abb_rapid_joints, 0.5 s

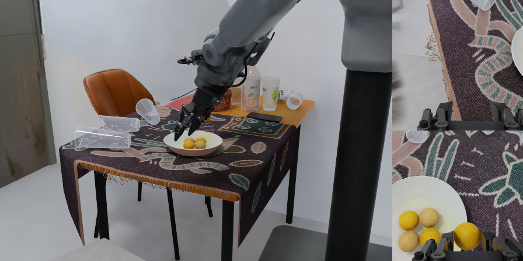R joints 10 64 -81 97 121 -7 56, 495 3 98, 46 13 -88, 26 -97 0, 37. L joints -12 -12 81 -108 -88 23 -18, 433 321 132, 49 -16 -86, -30 -95 1, 55. Camera -13 1267 493, 38 -87 -31, -92 -40 0
T_ROB_R: MoveAbsJ [9.7,64.0,-80.5,96.9,121.2,-6.6,56.1], vmax, fine, tool0;
T_ROB_R: g_MoveTo 37.0;
T_ROB_L: MoveAbsJ [-11.5,-12.2,81.2,-108.2,-87.7,23.0,-18.4], vmax, fine, tool0;
T_ROB_L: g_MoveTo 54.7;

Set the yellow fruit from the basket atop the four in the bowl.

T_ROB_R: MoveAbsJ [7.9,69.7,-82.3,93.0,118.1,-8.1,53.1], vmax, fine, tool0;
T_ROB_R: g_MoveTo 30.9;
T_ROB_L: g_MoveTo 55.1;
